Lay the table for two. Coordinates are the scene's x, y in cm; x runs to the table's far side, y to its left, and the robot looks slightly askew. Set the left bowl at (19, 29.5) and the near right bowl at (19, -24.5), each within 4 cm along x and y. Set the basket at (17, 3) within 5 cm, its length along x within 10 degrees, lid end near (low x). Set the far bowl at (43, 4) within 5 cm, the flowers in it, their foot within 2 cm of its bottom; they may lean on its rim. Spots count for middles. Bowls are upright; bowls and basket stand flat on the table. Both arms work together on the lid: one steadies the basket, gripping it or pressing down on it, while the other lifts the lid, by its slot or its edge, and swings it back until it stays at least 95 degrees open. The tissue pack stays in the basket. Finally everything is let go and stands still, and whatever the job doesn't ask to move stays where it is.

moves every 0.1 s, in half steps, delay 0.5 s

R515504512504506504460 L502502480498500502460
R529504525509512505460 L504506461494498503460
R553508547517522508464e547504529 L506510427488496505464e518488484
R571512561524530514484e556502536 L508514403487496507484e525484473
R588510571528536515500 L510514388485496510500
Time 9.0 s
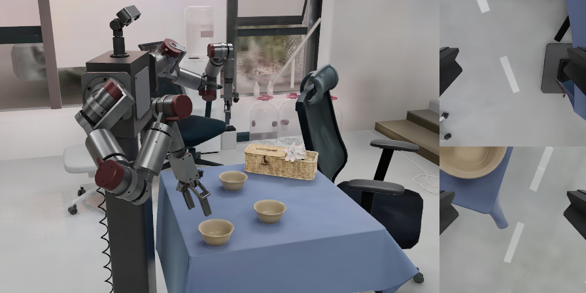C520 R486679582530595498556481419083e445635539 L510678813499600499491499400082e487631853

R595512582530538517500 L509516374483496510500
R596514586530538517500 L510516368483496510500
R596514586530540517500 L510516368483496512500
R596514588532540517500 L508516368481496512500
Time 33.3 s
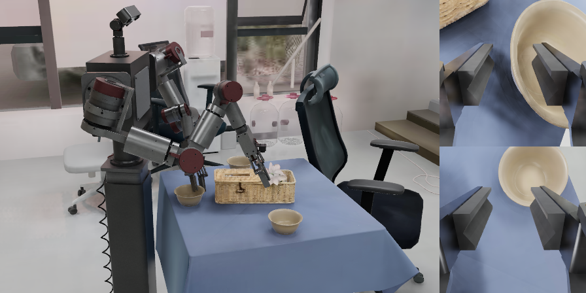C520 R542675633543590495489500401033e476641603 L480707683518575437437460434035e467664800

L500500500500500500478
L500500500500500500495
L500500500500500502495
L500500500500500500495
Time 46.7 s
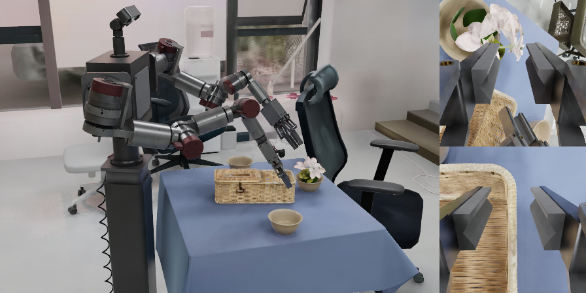C520 R567694672552585500501500400021e468631638 L578667708558571460537433436034e501630797

R493504511502480500495e502522478 L409498492523552490500
R495504511502480500495e505518475 L408496488523552492500
R498504502500484500495 L409496479523552492500
R498502500500490502495 L411496473523552490500
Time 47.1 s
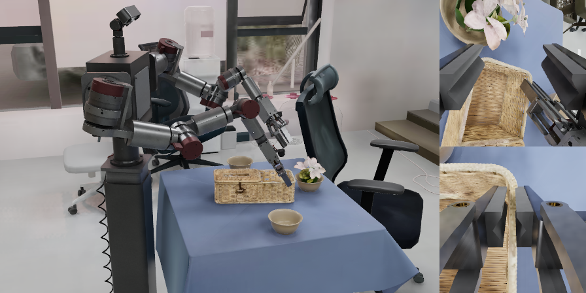C520 R566694675553585504510499400007e467633637 L564666707549573453513441420051e502630801

L412496463523552490500
L411496457523552490500
L412496449523554490500
L413498443523554490500
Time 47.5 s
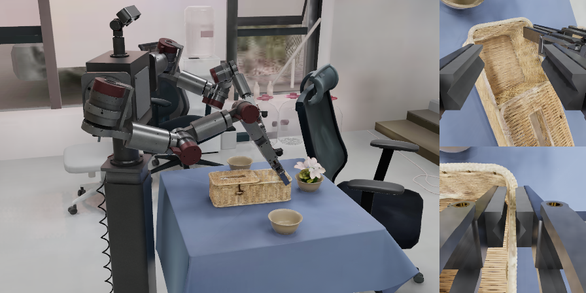C520 R565694677551585512524500403007e467636634 L545666705535579450476456413051e504627803

L412498433523552492500
L412498427523552492500
L414498425523554490500
L412498425523554490500
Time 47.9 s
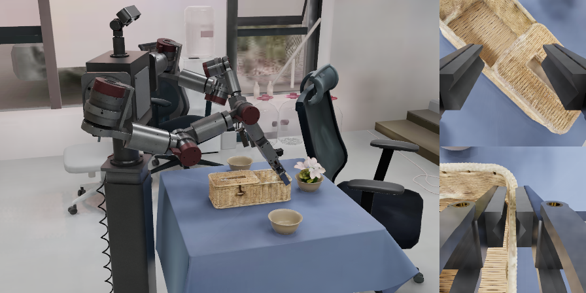C520 R565694677551585513526500403007e467637634 L526666696522585453439475425051e504619794

Re507502489 L425510438519544492500
Re507502489 L438522450515534492500
L465530474508518495500e474480467
L485532490e495490494
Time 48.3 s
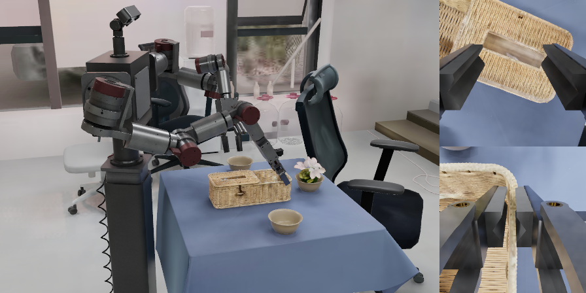C520 R565694677550585513526500403007e467637633 L509667683512592462413491452051e500609776

L504518500
L502506502
hold
hold
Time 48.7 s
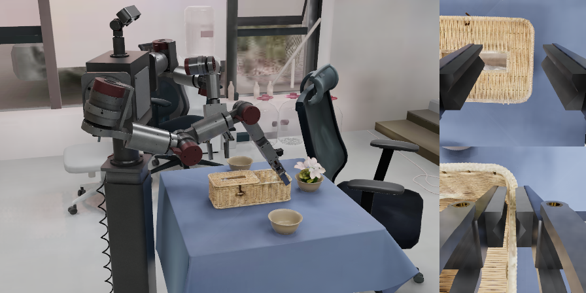C520 R565694677550585514526500404007e468637633 L496671672508595470403500475051e492603762

hold
L496514502
L493530507
L491548511
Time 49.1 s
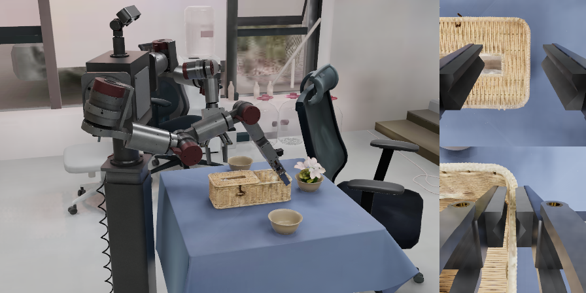C520 R565694677550585513526500404007e468637633 L497673672509595470403501475051e492602761

L492558515
L493550513e509512513
L497540506e507500509
L502532502
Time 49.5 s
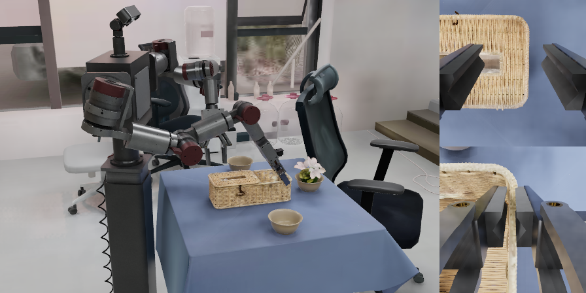C520 R565694677550585513526500404007e468637632 L496676673508595470403500475051e492604762

L502532502
L500532500
L500532498
L500528496
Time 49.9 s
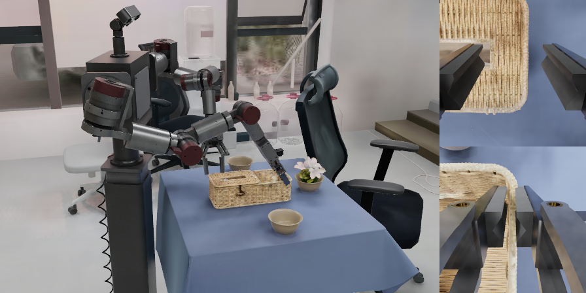C520 R565694677550585513526500404007e468637632 L495686675508595470403500475051e494608765

L501524492e495496492
L499514494e497490492
hold
hold
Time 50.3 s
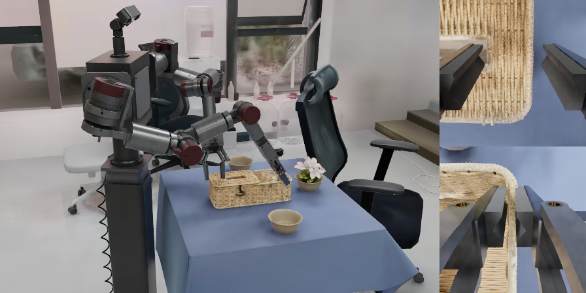C520 R565694677550585513526500404007e468637632 L495692675508595470403500475051e494610765

hold
L502500500500500500495
L502500500500502500495
L502500500500500500495
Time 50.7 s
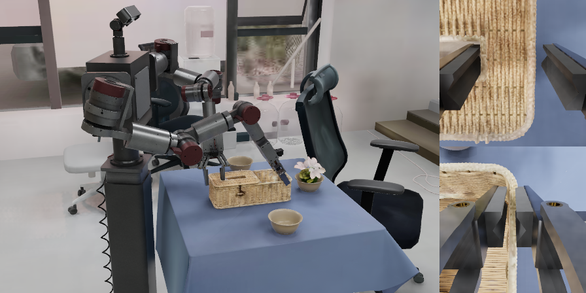C520 R565694677550585513526500403007e468637632 L495696674508595470403500475051e493611764

L500498498500500500495
L502498498500500500495
L502500498500500500495e502484498
L502500500500500500495e502482498
L504498500500500500495
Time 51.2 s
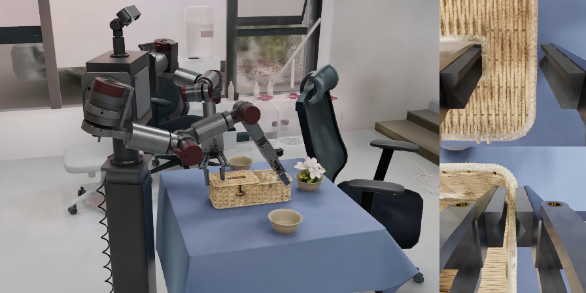C520 R565694677550585513526500403007e468637632 L495696674508595470403500475047e493610764

L502494498496500498495
L500490500490500497495
L504484502481500496495
L504480502477502494495
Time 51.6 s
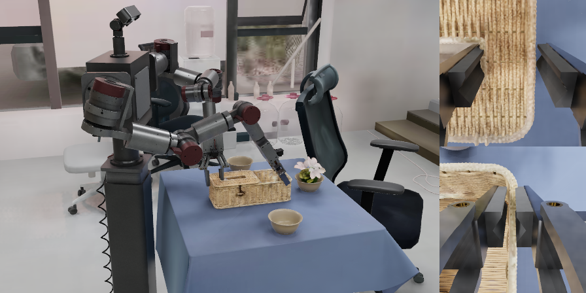C520 R565694677550585513526500403007e468637632 L496696674508595470403500475040e493609764

L503476506471502493495
L501472510467500491509
L502474516465500490500e528544596
L500474518463502490500
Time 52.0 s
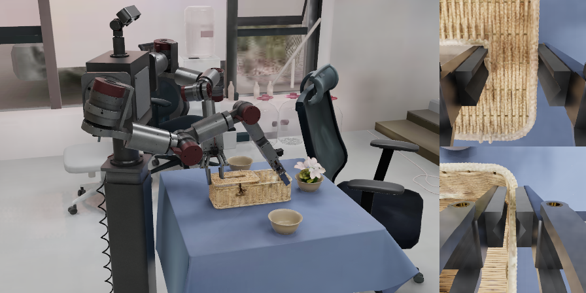C520 R565694677550585513526500404007e468637632 L496693673510592463403501474036e497610770

L497478524463502490500
L495484529463502490500
L491490531463502492500
L487494534465500494500
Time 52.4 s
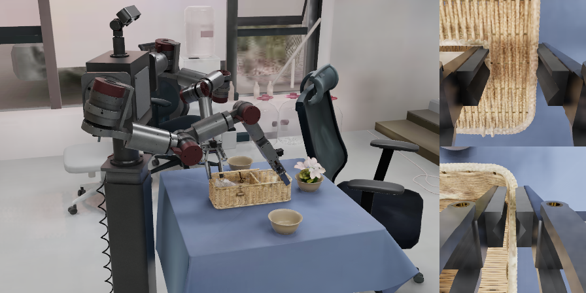C520 R565694677551585513526499404007e468637632 L496686674516580442403501474036e502618786

L486498536465500494500
L482502536465502492500
L478508539465504492500
L476512539465504494500
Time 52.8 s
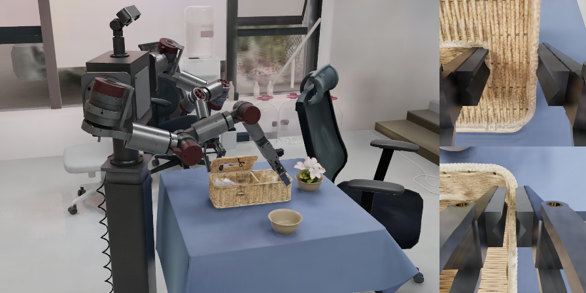C520 R565694677551585513526500403007e468637632 L495679677521557421403501475036e498635808

L474518535467504493500
L471522531469502495500e235588486
L466522524474502499500
L469510513474504505500
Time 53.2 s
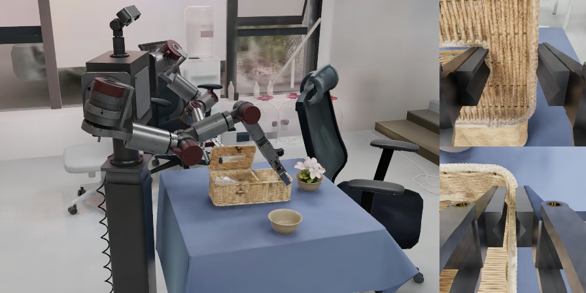C520 R565694677551585513525500403007e468637632 L495674683525529408403501474036e477654827

L478496504478504504500
L484490500484504502500
L487488495490504501500
L489486493494504501500
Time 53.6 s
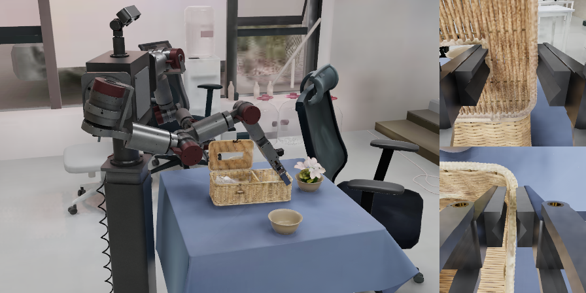C520 R565694677551585513526500403008e468637632 L493677691526507404404504474037e440669832

L489486491
L489486491
L491486491
L491486491
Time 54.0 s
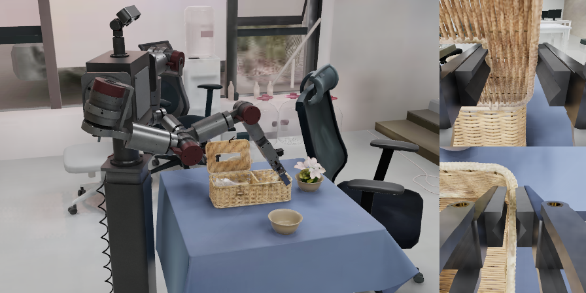C520 R565694677550585514526500403007e468637632 L492677693526498403403502474037e424671825

L493492495
L496494496
L498496498
hold
hold
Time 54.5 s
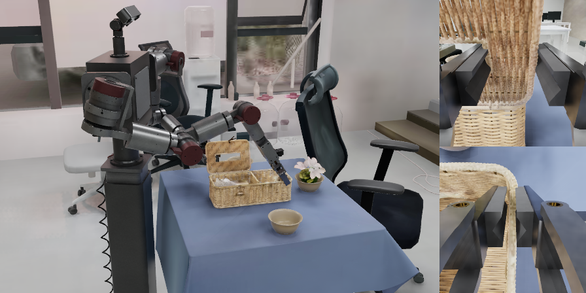C520 R565694677550585514526500403007e468637632 L491677693525497403403501474037e424671825

hold
L500500500500500500514
L500500498500500500513
L500500500500500502509
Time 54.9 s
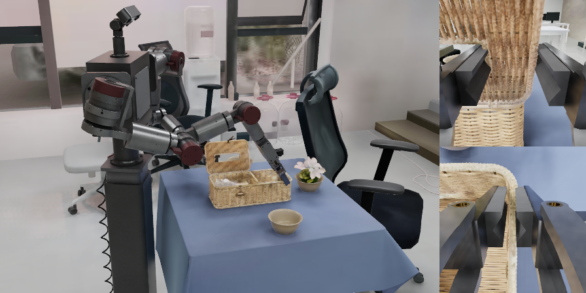C520 R565694677550585514526500404007e468637632 L491677693525497403403500475036e424671824

hold
hold
hold
L496502517
L490502535
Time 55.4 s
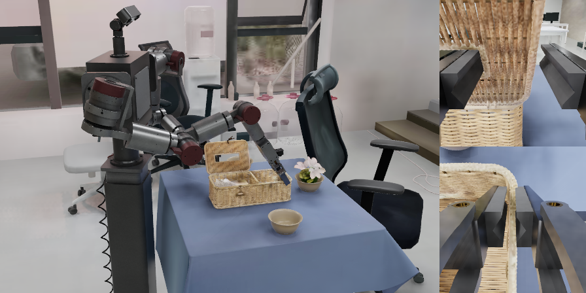C520 R565694677550585514526500404007e468637632 L490677692524497403403500476048e424671825

L486506554
L483508564
L486506556
L488506541
L494504521
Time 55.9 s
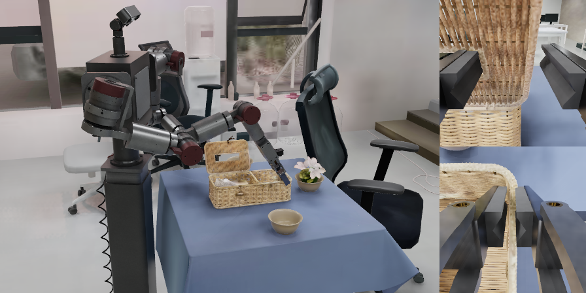C520 R565694677550585514526500403007e468637632 L489676695524497403403500476048e423670827

L499504506
L500500502
hold
R500500500500500500529
